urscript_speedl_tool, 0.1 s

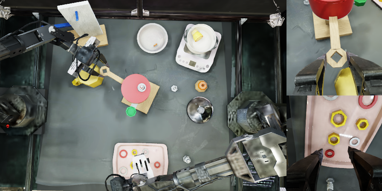R 16 798 -214, 0 100 0, -25 -1 97, 44. L -139 745 157, 64 65 -41, -53 -1 -85, 36. Camera 860, 1 100 9, 100 -1 0

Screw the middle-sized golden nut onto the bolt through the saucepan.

speedl(in_tool([-0.001, -0.001, 0.005, 0.00, 0.00, 0.00]), a=5) # right
rq_move(91) # right
speedl(in_tool([0.000, 0.000, 0.000, 0.00, 0.00, 0.00]), a=5) # left
rq_move(255) # left
